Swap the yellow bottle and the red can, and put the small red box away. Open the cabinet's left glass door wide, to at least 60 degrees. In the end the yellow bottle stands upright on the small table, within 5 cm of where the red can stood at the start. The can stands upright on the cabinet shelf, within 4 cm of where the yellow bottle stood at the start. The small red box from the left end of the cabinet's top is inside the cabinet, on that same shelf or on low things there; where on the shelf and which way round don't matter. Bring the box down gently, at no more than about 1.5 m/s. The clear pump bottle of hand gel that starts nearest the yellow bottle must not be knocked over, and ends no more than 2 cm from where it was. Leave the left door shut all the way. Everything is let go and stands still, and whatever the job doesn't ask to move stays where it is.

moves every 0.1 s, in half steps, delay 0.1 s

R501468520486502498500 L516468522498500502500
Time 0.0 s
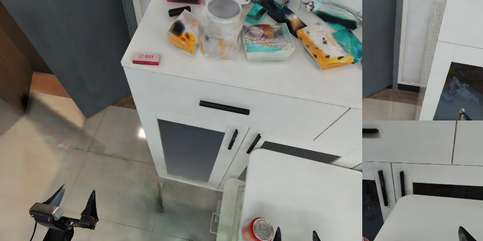C559 R574661266510501600599504490088 L430662294518505598598489482088

R504436538471504496500 L531436544495500507500
R499436547477504496495 L530412552501498506500
R493470544483504497495 L524418547503496506500
R488494538486504498500 L522436539501496506500
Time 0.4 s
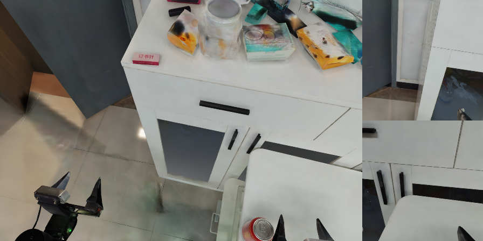C559 R573653273510516598599501490085 L435653301520510598598491481088

R488490538492506499493 L524438537499496506500
R486490543494506501493 L522440539497496507500
R486490543496506503500 L522444537497498507500
R484488543498506502493 L524446537497498507500
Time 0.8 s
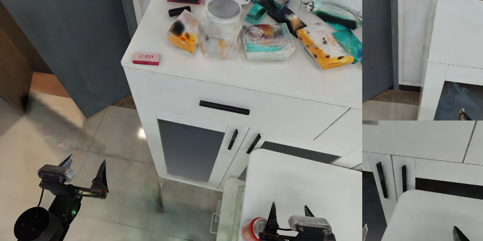C559 R569654281512526596599498489077 L440641309518513598598494483088

R482490543498504502494 L526444538497498507500
R484490541498504502500 L524448537497498505500
R482494541499506504493 L526450538495496505500
R481496544499506504493 L529450542493496505500
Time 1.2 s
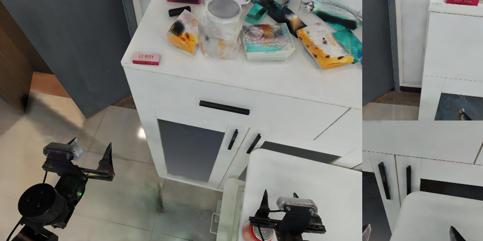C559 R565655289513531594599497488070 L446631316517516597599497483088

R482496541498506502500 L528456538495496505500
R481498546498506502495 L531460540493496505500
R476504552498506502495 L535460543492496503500
R484502537 L522472527494498503500
